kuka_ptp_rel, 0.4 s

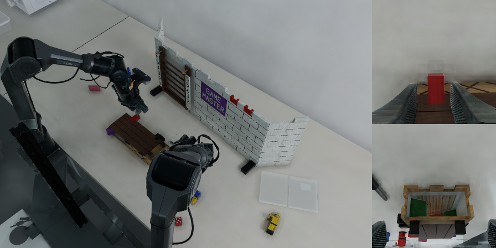R joints 23 108 -50 69 45 56, 263 -39 65, -3 69 -73, -100 -5 0, 99. L joints -26 99 -60 4 48 -29, 311 177 83, 17 2 -99, 4 -100 -1, 34. Camera -108 -512 1010, 43 43 -79, 70 -71 -1

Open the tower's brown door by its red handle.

R: PTP_REL {A1 3.95, A2 5.01, A3 -0.74, A4 7.38, A5 -2.95, A6 -4.71}
R: GRIP(99.6)
L: PTP_REL {A1 0.04, A2 0.05, A3 -0.03, A4 -0.03, A5 0.04, A6 -0.14}
L: GRIP(33.7)
